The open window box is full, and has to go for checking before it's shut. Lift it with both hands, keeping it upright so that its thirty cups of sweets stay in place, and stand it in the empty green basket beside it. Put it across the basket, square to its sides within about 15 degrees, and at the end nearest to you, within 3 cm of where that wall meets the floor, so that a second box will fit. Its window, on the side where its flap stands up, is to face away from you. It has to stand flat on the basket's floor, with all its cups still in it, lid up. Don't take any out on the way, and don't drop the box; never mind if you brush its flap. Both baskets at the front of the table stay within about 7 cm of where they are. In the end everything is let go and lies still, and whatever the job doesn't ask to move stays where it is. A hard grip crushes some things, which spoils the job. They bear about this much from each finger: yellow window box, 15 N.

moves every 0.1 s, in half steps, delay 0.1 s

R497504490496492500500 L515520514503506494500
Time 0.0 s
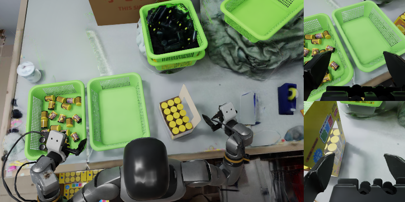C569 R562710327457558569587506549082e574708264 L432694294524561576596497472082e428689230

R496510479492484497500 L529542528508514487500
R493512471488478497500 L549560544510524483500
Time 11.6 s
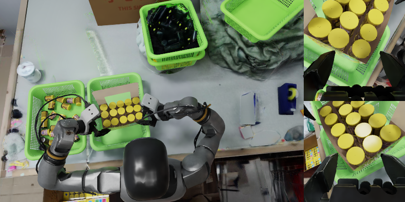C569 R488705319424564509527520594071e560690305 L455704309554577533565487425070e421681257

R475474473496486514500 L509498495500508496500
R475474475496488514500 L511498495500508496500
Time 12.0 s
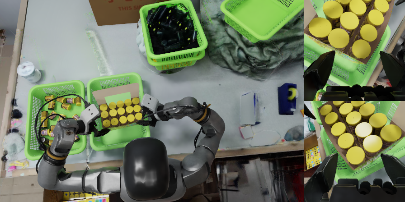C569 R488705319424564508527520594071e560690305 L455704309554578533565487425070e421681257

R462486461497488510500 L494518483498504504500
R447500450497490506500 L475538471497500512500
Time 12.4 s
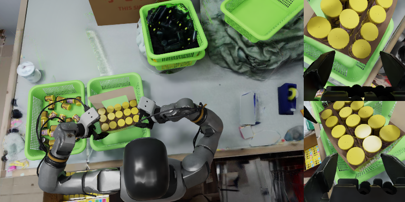C569 R484709315425566509527518594071e557692305 L451711305549582531568487428070e421685253

R456564449499490492500 L486572484502502520500
R463574457502492484500 L495582491502506518500
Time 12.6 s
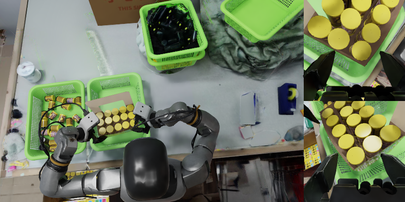C569 R481716312428569508527517595071e554695306 L448718303542585532571492430070e422688251

R471562469502494484500 L507572495501508512500
R475548475499494488500 L513562493497510508500e503508494
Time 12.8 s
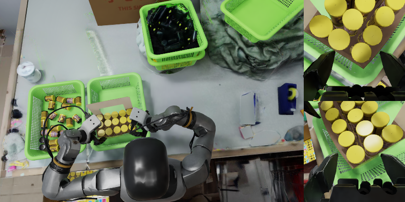C569 R480724310435575509528513595071e551697306 L447725304537587533572496431070e422690249

R478532481501494492500 L515548494497510506500e500502498
R480528486501494492500 L517544492496508504500
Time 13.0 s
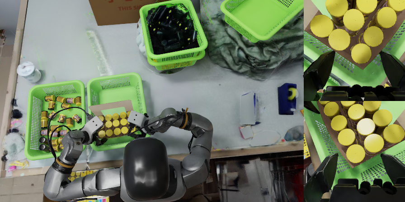C569 R480728310439578510529511595071e549698306 L447729304533588533572499430070e423691249

R483514486500494496500 L515528490494506499500
R485504486 L513518489494506497500
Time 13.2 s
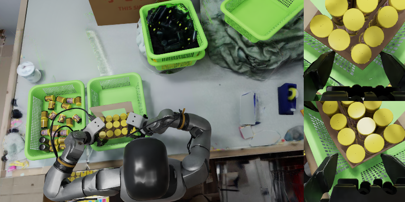C569 R480731310442581511530508595071e548699306 L447732304532589532572499431070e423692249

R484492484498494504500 L513508489494506495500
R484490484497494506500 L511506491496506496500
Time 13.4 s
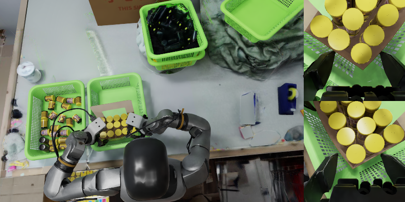C569 R480732310443581511530508595071e548699306 L447732304532589532572499430070e423692249

R484488482495494506500 L511504489496506496500
R482488482495494507500 L511504489496506496500
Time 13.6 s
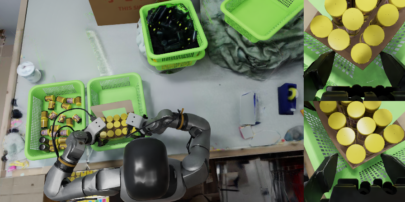C569 R480732310443581512530507595071e548699306 L447732304532589532572499430070e423692249

R482488482495494507500 L511504489496506498500
R482488482495494507500 L511504489496506498500
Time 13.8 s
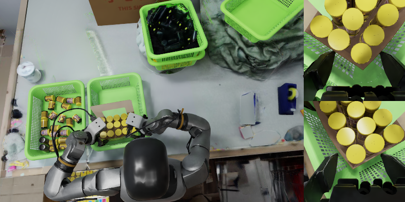C569 R480732310443581512530507595071e548699306 L447732304532589532572499430070e423692249

R482488482495494507500 L511504489496506498500
R482488482495494507500 L511504489496506496500
R489492489498496504500 L503504490496502500500
R497496494498496502500 L495506493496500502500
R499490492499496506500 L493500491
R499482488499496510500 L493494489496500498500
R503472490501496512500 L489484489
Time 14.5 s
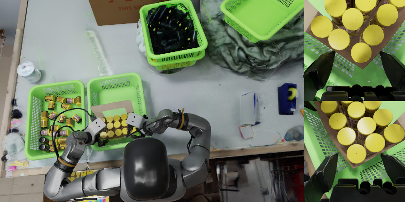C569 R481731310441580510529509595071e549699305 L447732303533589531571498430070e423691249

R505466494502498514500 L485480490498496500500
R512452497504498517505 L474464495500492502505
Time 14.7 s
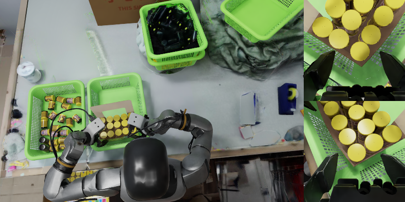C569 R482729310439578512530509595071e551699305 L447729303534588532571498429070e423691248

R518440500506498519505 L464452496502488502505
R524428501508496519509 L462444496502484502509
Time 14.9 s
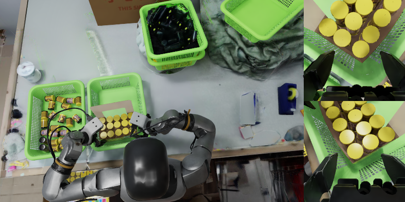C569 R484725311436575514530508595075e555697304 L445725303534588533572498431074e422689247

R525426497508496519507 L460442497504482500507
R513450491505494513500 L472464497502486502500
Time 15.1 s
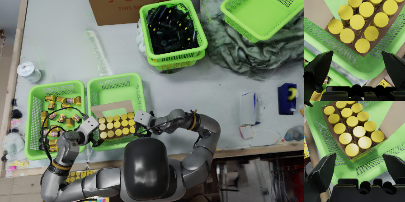C569 R487719312432572516530507595080e558695303 L443720303534587536575499433080e422688246

R501474490501494506500 L480486496500492502500
R495492491 L488500497498496504500
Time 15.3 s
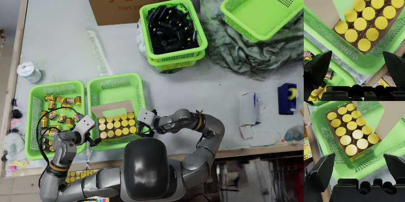C569 R488716311430570516529507596081e560694303 L442717303533586538576500435080e422687246

R497496494 L488504497496496504500
R499496494 L490506497496496504500
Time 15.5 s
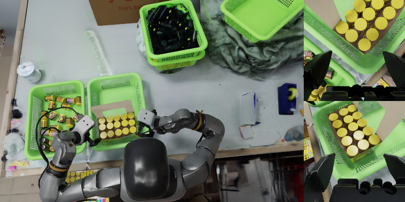C569 R487716311430570516528507596081e560694303 L442717303533586538576499435080e422687246

R498496496 L490506497496496504500
R498496496 L492506497
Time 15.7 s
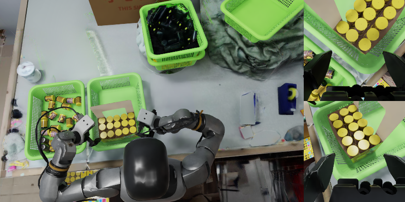C569 R487716311430570515528507596081e560694303 L441717303532587538576499436080e422686246

L494504497
L496502498
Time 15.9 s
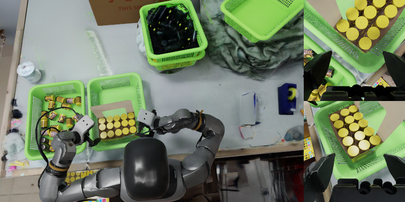C569 R487715311430570515527507596081e560694303 L441718302532587537577499436080e422686246

hold
hold
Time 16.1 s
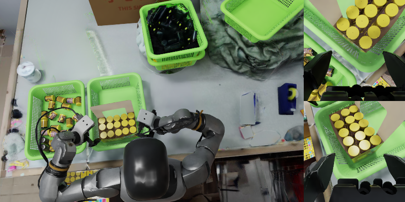C569 R487715311430570515527507596081e560693303 L441718302531588537577499436080e422686246

hold
hold
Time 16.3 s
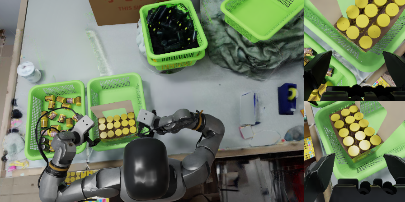C569 R487715310430570515527507596081e560693303 L440718302531588537577499436080e422686246

hold
hold
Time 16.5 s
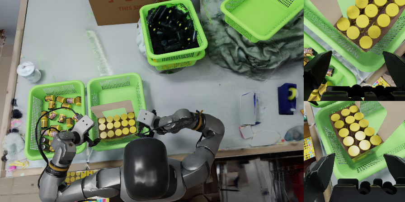C569 R487715310430570515527507596081e560693303 L440718302531587537577499436080e422686246

hold
hold
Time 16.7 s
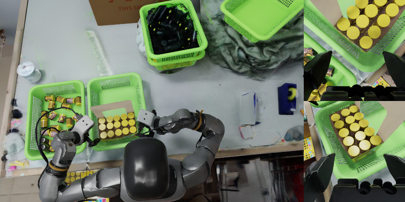C569 R487715310430570515527507596081e560693303 L440718302531587537577499436080e422686246

hold
hold
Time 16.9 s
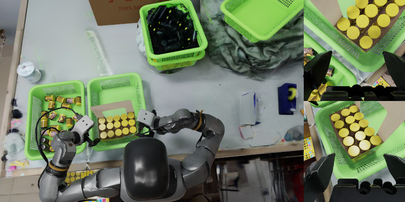C569 R487715310430570515527507596081e560693303 L440718302531587537577499436080e422686246

hold
hold
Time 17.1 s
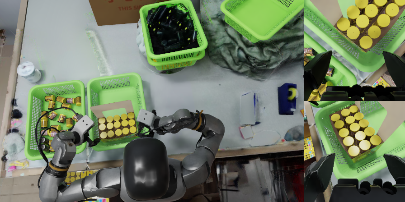C569 R487715310430570515527507596081e560693303 L440718302531587537577499436080e422686246

hold
hold
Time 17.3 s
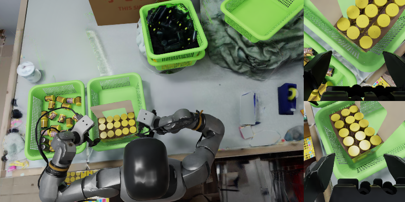C569 R487715310430570515527507596081e560693303 L440718302531587537577499436080e422686246

done
